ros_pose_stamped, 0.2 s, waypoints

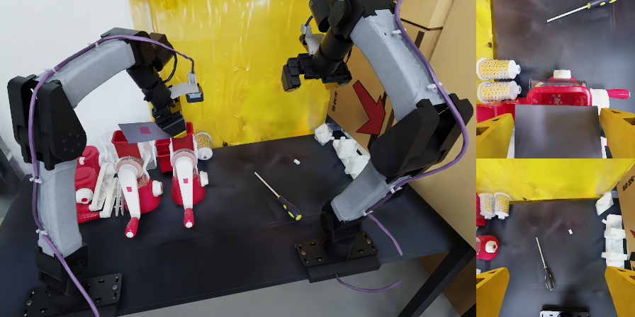R 254 -285 347, 55 2 -84, 1 -100 -2, 93. L 310 37 240, 2 -42 -91, -100 -4 -1, 78. Camera -371 20 665, 76 -16 -63, -20 -98 1
right_pose: {position: {x: 0.2538, y: -0.2850, z: 0.3472}, orientation: {x: -0.958, y: -0.004, z: -0.287, w: 0.010}}
right_gripper: {position: 0.0926}
left_pose: {position: {x: 0.3099, y: 0.0368, z: 0.2398}, orientation: {x: 0.705, y: -0.675, z: 0.158, w: 0.148}}
left_gripper: {position: 0.0784}

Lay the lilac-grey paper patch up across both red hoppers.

right_pose: {position: {x: 0.2537, y: -0.2850, z: 0.3473}, orientation: {x: -0.958, y: -0.004, z: -0.287, w: 0.010}}
right_gripper: {position: 0.0930}
left_pose: {position: {x: 0.3085, y: 0.0377, z: 0.2438}, orientation: {x: 0.701, y: -0.678, z: 0.164, w: 0.148}}
left_gripper: {position: 0.0761}
